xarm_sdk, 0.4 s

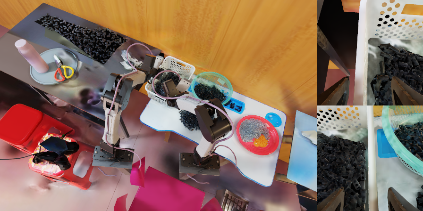R 378 -114 7, 71 -29 -64, -44 -90 -8, 47. L 522 23 -3, 64 -39 -66, -43 -90 12, 46. Camera -181 -6 891, 46 2 -89, 7 -100 2
right.set_servo_cartesian([377.9, -113.8, 6.7, -172.9, -50.0, -31.5])
right.set_gripper_position(445)
left.set_servo_cartesian([522.1, 22.5, -2.7, 170.0, -47.9, -17.9])
left.set_gripper_position(437)

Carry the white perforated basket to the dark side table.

right.set_servo_cartesian([375.8, -113.0, -1.2, -172.0, -49.0, -31.0])
right.set_gripper_position(437)
left.set_servo_cartesian([529.2, 22.1, -4.5, 170.6, -48.3, -17.9])
left.set_gripper_position(436)
